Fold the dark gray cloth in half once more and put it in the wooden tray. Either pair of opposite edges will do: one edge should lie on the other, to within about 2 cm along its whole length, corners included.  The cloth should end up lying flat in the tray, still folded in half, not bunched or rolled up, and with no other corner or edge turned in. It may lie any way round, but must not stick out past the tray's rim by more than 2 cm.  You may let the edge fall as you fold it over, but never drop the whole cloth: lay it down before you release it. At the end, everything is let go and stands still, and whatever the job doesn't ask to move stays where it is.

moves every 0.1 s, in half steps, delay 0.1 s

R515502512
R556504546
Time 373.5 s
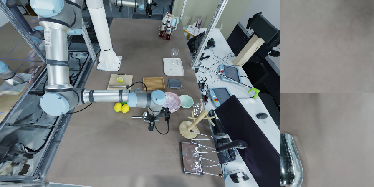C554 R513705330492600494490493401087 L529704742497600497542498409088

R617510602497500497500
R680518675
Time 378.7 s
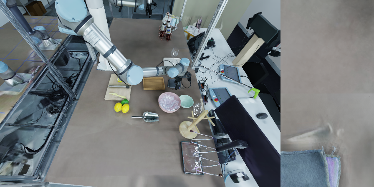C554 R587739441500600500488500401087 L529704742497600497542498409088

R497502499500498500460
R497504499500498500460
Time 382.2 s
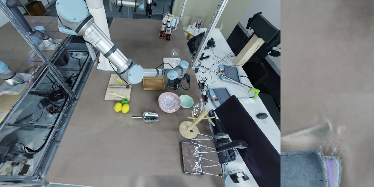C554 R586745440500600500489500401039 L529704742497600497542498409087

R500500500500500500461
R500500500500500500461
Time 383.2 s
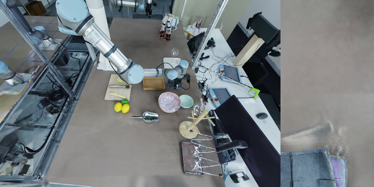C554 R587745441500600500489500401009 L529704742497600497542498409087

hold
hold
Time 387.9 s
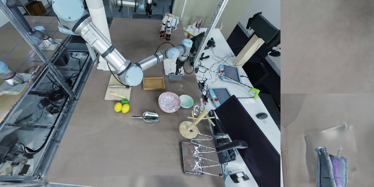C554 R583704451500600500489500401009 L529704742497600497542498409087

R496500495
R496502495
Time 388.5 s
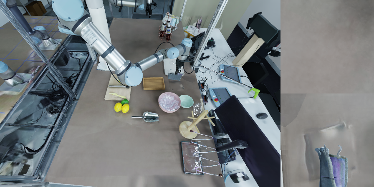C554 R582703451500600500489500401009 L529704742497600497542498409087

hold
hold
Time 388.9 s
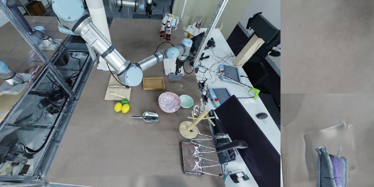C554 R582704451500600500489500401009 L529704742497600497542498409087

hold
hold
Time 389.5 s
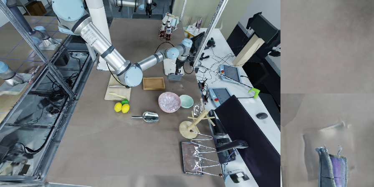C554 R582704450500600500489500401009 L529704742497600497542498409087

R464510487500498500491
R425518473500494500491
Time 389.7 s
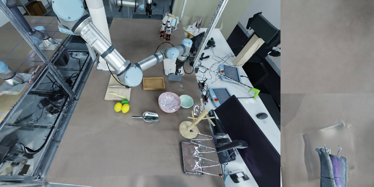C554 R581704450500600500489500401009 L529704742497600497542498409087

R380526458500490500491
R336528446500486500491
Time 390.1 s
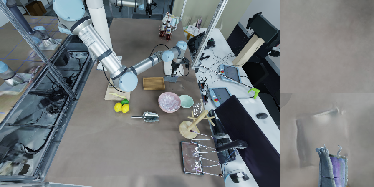C554 R567707444500600500493500400009 L529704742497600497542498409087

R284496436500484500491
R305488444500486500491
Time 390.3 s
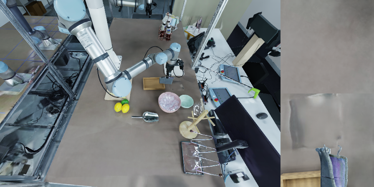C554 R554707440500600500496500400009 L529704742497600497542498409087

R347484459500488500491
R396488474500492500491
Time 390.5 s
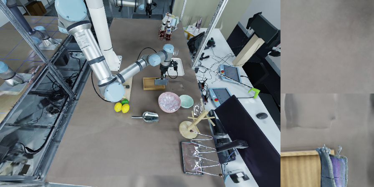C554 R542706437500600500499500400009 L529704742497600497542498409087

R439492487
R468496494
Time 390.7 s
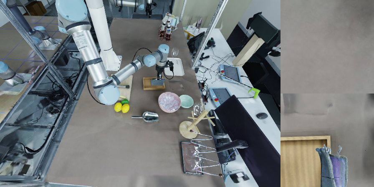C554 R537705435500600500500500400009 L529704742497600497542498409087

R485498499
R492500501
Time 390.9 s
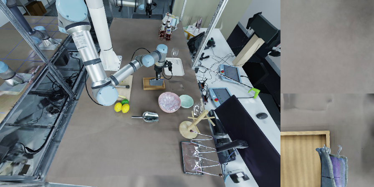C554 R535705435500600500501500400009 L529704742497600497542498409087

R496502501
R496502501
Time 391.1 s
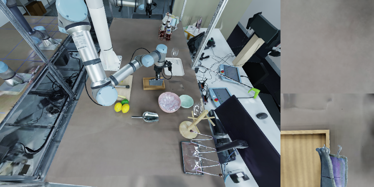C554 R535705435500600500501500400009 L529704742497600497542498409087

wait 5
R505530539
R511594619
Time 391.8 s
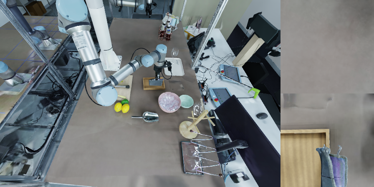C554 R534705435500600500501500400009 L529704742497600497542498409087

R508658704
R507642688
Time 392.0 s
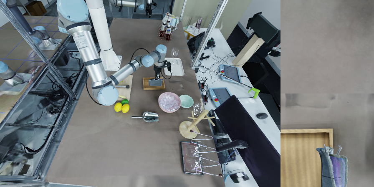C554 R535711442500600500501500400009 L529704742497600497542498409087

R496638687
R492594632
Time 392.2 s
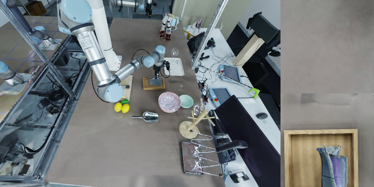C554 R536719452500600500501500400009 L529704742497600497542498409087

R493560585
R495532548
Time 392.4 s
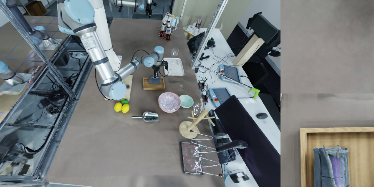C554 R535727462500600500501500400009 L529704742497600497542498409087

R500516525
R500506513
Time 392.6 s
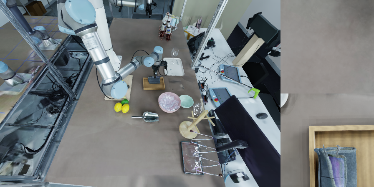C554 R535728464500600500501500400009 L529704742497600497542498409087

R502502506
R501500504
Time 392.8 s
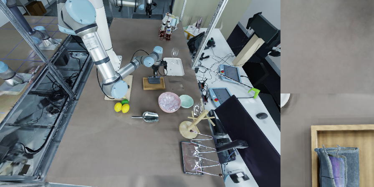C554 R534729465500600500501500400009 L529704742497600497542498409087

hold
hold
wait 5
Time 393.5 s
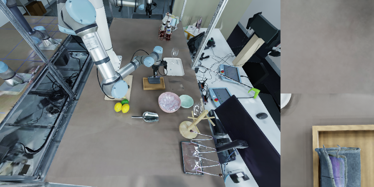C554 R535729466500600500501500400009 L529704742497600497542498409087

hold
R502518480
R502550444
R502566425
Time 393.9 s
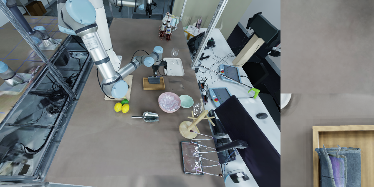C554 R535730465501600500501500400009 L529704742497600497542498409087

R500558430
R499542448
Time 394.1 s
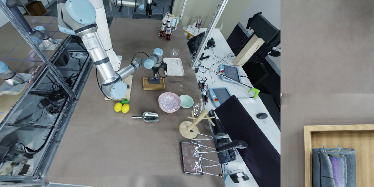C554 R535734460500600500501500400009 L529704742497600497542498409087

R499524466
R500512481
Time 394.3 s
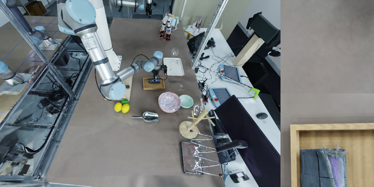C554 R535736458501600500501500400009 L529704742497600497542498409087

R500506487
R499502492
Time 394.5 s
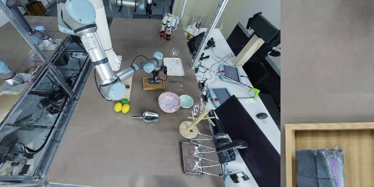C554 R535737457501600500501500400009 L529704742497600497542498409087

R500502494
hold
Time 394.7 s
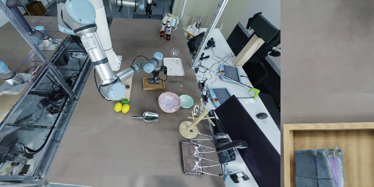C554 R535737456500600500501500400009 L529704742497600497542498409087

hold
hold
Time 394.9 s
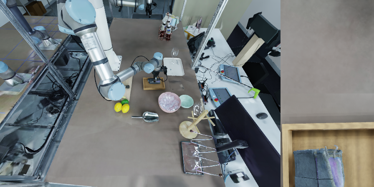C554 R535737456500600500501500400009 L529704742497600497542498409087

hold
hold
R500498500500500500516
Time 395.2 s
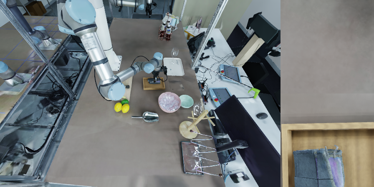C554 R535737456500600500501500400009 L529704742497600497542498409087

R500498500500500500516
R500498500500500500516
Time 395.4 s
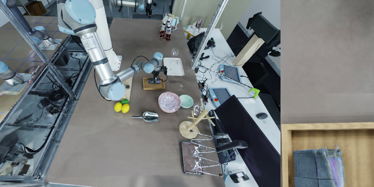C554 R535737456500600500501500400009 L529704742497600497542498409087

R498500501500500500516
R499500503500500500506
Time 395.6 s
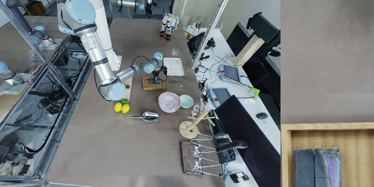C554 R535737456500600500501500400025 L529704742497600497542498409087

R499498503
hold
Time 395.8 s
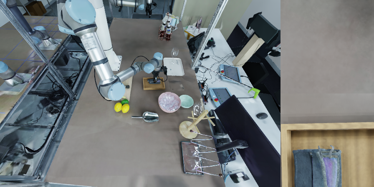C554 R535737456500600500501500400025 L529704742497600497542498409087

hold
hold
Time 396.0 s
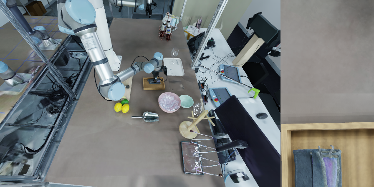C554 R535737456500600500501500400025 L529704742497600497542498409087

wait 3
R498464501
R498428501
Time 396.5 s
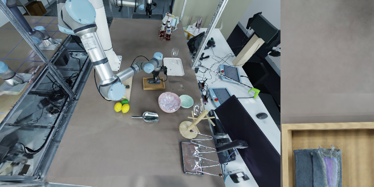C554 R535737456500600500501500400025 L529704742497600497542498409087

R479402494
R462384488
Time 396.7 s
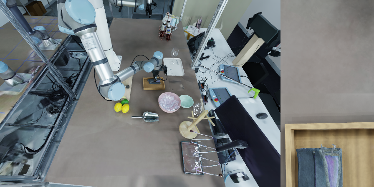C554 R534732457500600500501500400025 L529704742497600497542498409087

R439384481
R422386476
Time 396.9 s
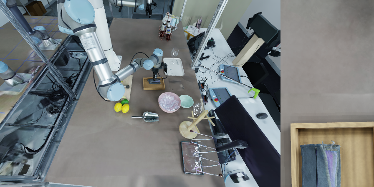C554 R532725456500600500501500400025 L529704742497600497542498409087

R411388473
R404390473
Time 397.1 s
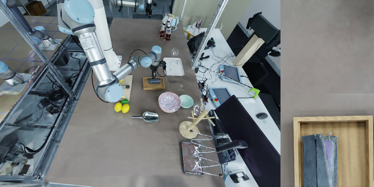C554 R527718455500600500501500400025 L529704742497600497542498409087

R425418479
R448444484
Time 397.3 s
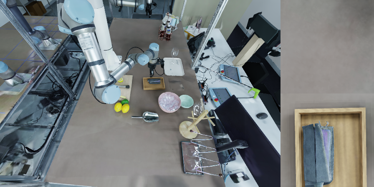C554 R521711453500600500501500400025 L529704742497600497542498409087

R470468491
R485484494
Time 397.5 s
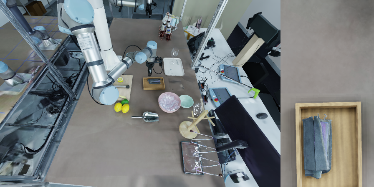C554 R518708452500600500501500400025 L529704742497600497542498409087

R494494496
R497498497
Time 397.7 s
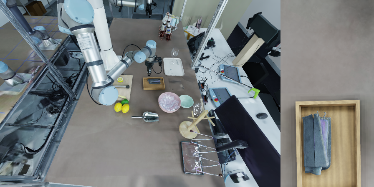C554 R518708452500600500501500400025 L529704742497600497542498409087

hold
hold
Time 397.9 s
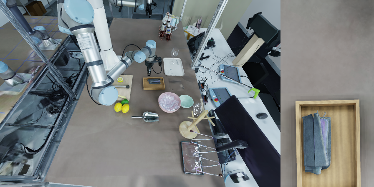C554 R518708452500600500501500400025 L529704742497600497542498409087

hold
hold
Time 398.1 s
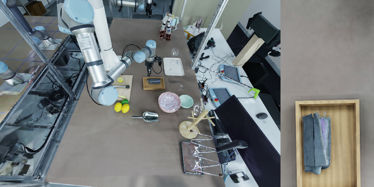C554 R517708452500600500501500400025 L529704742497600497542498409087

hold
hold
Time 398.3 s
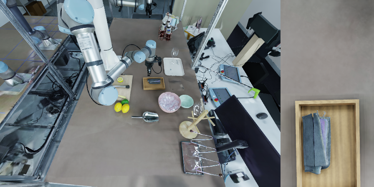C554 R517708452500600500501500400025 L529704742497600497542498409087

hold
hold
